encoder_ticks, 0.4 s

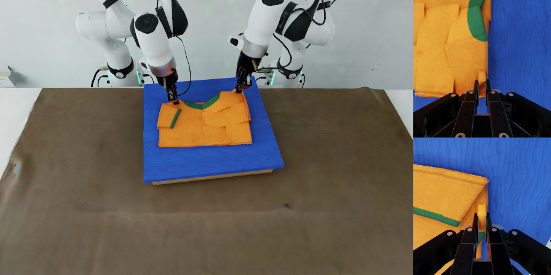R joints 3 -24 34 -148 29 130 101, 319 -128 111, -3 16 -99, -99 -11 1, 12. L joints -35 -28 -12 -148 -13 130 51, 311 113 163, 6 -17 -98, -99 -9 -5, 12. Camera 1036 -40 884, -57 3 -82, 2 100 2
2077,1779,2431,359,2379,3524,3199,12,1654,1731,1917,366,1904,3526,2623,12

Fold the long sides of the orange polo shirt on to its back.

2077,1779,2429,359,2379,3524,3199,0,1655,1731,1916,366,1903,3526,2624,0
